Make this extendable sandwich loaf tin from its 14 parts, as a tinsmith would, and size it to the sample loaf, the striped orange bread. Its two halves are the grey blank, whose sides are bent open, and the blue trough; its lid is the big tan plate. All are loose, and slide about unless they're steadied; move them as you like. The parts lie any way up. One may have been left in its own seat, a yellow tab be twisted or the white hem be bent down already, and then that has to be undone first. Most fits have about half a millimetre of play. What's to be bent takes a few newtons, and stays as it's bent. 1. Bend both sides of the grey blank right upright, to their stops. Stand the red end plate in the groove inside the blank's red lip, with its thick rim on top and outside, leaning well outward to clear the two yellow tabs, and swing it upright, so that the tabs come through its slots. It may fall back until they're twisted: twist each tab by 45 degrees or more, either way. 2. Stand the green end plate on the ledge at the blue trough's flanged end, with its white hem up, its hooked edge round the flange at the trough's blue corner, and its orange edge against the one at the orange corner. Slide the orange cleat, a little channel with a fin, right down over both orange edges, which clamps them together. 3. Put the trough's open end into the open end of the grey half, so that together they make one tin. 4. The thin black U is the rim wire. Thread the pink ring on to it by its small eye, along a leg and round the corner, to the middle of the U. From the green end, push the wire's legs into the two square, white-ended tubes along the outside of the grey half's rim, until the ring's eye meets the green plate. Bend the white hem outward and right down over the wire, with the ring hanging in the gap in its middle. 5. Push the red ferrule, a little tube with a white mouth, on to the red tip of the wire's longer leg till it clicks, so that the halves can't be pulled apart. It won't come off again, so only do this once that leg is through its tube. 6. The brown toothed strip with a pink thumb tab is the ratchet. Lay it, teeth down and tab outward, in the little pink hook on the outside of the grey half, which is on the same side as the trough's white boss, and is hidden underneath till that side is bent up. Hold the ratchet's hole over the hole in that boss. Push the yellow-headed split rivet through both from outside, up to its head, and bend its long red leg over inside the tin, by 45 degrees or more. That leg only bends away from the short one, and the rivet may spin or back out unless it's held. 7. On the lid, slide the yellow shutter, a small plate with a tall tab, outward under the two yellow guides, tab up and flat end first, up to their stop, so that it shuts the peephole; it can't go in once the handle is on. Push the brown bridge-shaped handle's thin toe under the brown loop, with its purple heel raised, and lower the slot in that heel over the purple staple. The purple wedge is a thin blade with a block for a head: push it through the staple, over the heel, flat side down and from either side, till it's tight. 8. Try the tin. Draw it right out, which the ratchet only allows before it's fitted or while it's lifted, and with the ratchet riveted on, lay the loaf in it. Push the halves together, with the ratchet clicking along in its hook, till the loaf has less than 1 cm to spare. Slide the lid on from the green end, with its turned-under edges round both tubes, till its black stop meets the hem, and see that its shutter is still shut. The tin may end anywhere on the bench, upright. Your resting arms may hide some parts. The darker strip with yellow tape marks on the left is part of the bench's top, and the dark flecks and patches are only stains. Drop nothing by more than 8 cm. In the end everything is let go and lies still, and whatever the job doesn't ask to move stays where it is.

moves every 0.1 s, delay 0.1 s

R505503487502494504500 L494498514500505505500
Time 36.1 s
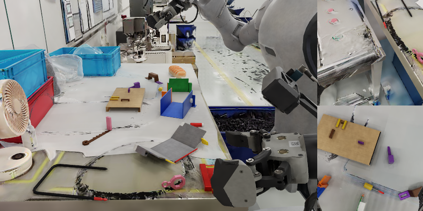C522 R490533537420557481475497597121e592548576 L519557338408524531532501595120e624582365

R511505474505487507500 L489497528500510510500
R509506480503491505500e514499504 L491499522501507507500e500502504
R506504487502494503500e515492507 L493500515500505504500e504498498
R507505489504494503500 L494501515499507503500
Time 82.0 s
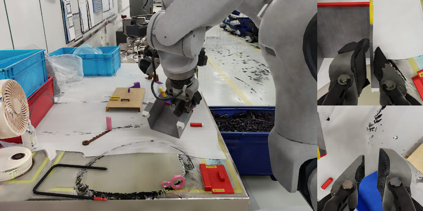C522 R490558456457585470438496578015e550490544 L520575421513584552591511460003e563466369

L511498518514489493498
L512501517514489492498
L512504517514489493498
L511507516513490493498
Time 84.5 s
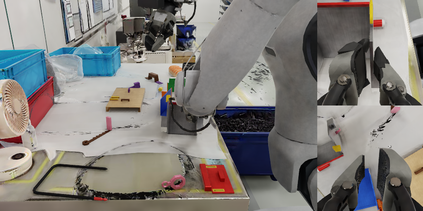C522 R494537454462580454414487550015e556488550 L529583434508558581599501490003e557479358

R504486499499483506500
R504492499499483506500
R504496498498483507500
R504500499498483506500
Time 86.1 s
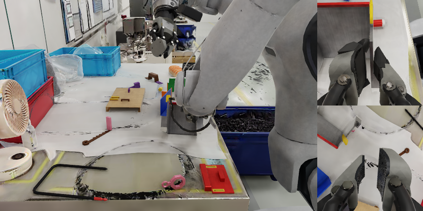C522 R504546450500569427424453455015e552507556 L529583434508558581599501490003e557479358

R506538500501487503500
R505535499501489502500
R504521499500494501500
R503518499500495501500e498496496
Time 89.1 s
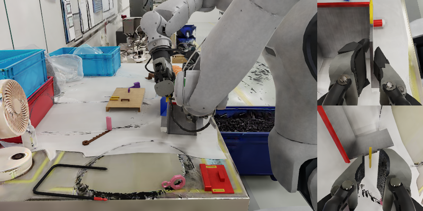C522 R508573445518571432457444429015e545502544 L529583434508558581599501490003e557479358

R501502499500500500486
R501501500501500500494
hold
hold
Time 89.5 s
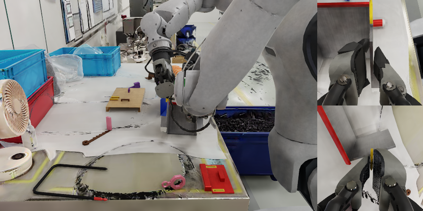C522 R508574445518572433457444429003e545502544 L529583434508558581599501490003e557479358

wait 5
R500500500499506495498
R500500500499513491498
R500500500498515489498
R500500500498515490498
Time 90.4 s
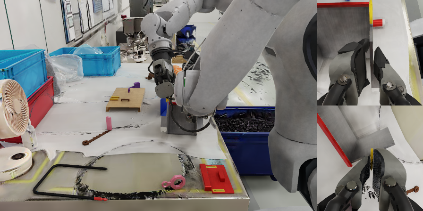C522 R508574445515570430442449437003e546503545 L529583434508558581599501490003e557480358

R500500500499515489498
R500500500499515489498e504496505
R500500500498516489498e504495505
R500500501499516490498
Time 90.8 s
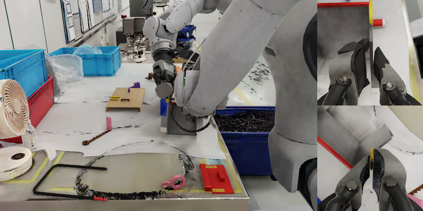C522 R508574445509566425422459454003e547503548 L529583434508558581599501490003e557480358

R500500501499515490498
R500500501499515490498
R500500501499515489498
R500500500498515489498
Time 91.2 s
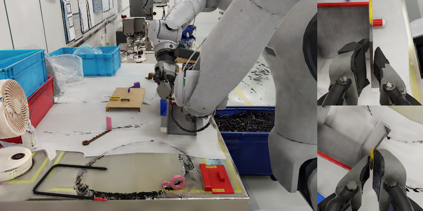C522 R507574445502564423408471473003e549502550 L529583434508558581599501490003e557480358

R500500500498515490498
R500500501499516490498
R500500501499516489498
R500500501499515489498e504506508
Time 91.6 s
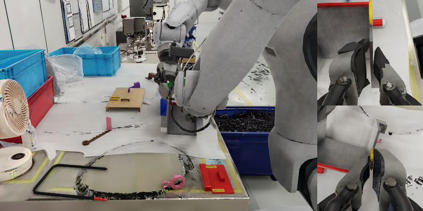C522 R507574445494563422401486496003e550502552 L529583434508558581599500490003e557480358

R500500501499515490498e504507509
R500500501498516489498
R500500500499509494498
hold
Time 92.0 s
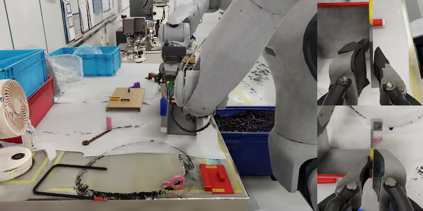C522 R507574445488562423401499514003e551503554 L529583434508558581599500490003e557480358

hold
hold
R500500501500500500514
R500500501500500500510
R499500500500500500507
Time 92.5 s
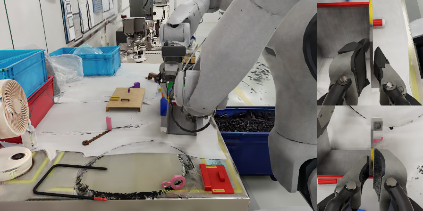C522 R508574445488563423401499514012e552503554 L529583434508558581599501490003e557480358

R498500501
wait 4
R500492509
R501484518
R500487514
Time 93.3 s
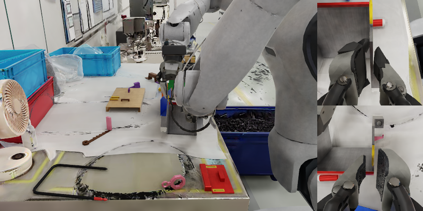C522 R508571448489563423401499513012e553503556 L529583434508558581599501490003e557480358

R499495505
hold
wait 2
L498486496500498500498
L496473491500497500498
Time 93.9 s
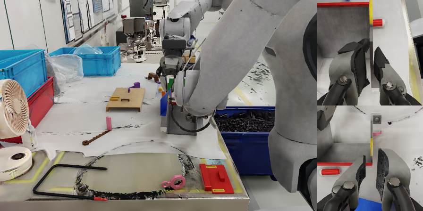C522 R508570450488562423401498514012e555502558 L529582433508559580600500490003e559478356

L490471480501493501498
L486479472501489501498
L488485470500489500498e526496477
L488486470500489500498e526498477
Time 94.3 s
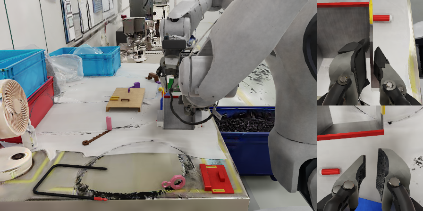C522 R508570450488562423401499514012e555502558 L525573424498559581600501502003e568473351

L486486469501488500498
L486488468501488500498
R505503487502499500500 L486491467501488500498
R510507473504498500500 L485492465501487500498
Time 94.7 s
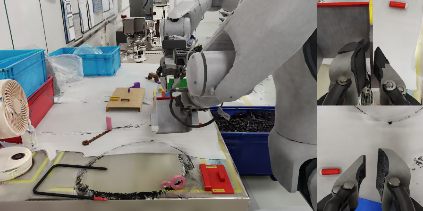C522 R508570448488563424401499514012e553501555 L519569412485558580598501518003e576473344

R513508465505497500500 L485493465500487500498e522503485
R513508465506497500500 L485494465500487500498e521504485
R513508465506497500500e482503470 L485494466501487501498
R513507465505496500500e483506470 L485495466501488501498
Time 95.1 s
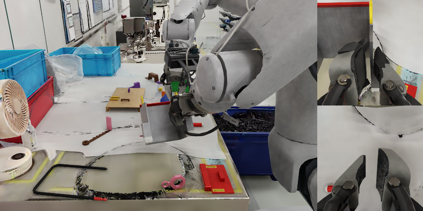C522 R512574435490570429401497511012e547500545 L513567398471559576594501535003e583473339

R514508464504497500509 L485496466501488500498
R513508464505497500509 L485496464500487500498
R514508464505497500506 L486497465500487500498
R512507464505497500510 L486498465500487501498
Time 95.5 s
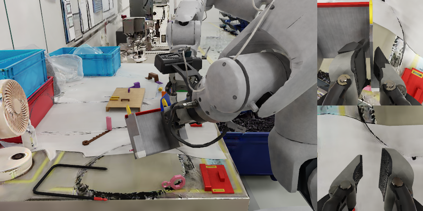C522 R516577422493575434400497508020e541501532 L507567385459559569586500551003e587473337

R514508464505497500510e490509463 L486499465501487501498e509505493
R513508464504497500506e492512464 L486499466501488500498e508505493
R515508464504497500500 L486501466501488500498
R513508464505497500500 L486503465500488500498
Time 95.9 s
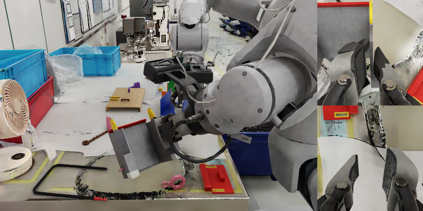C522 R520581408495580440400497504029e537503517 L500567372447558561576500565003e589474336

R513507466505497500500 L488505468500489500498
R509504477 L492504480500493500498
R508503482502499500500e500509482 L494504484501494500498
R505503483e500510483 L494504484501494501498
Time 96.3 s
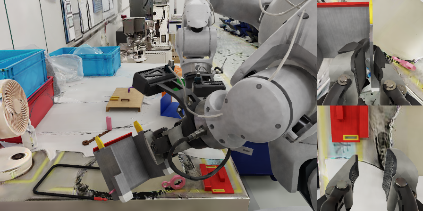C522 R524583399497583445400497502029e537504505 L496568362440559555568500573003e589476335

R507502481501499499500 L494505483500494501498
R505503486 L495504487500495500498
R504502488501499500500 L496503489501496500498
R504501490 L497502491501497500498
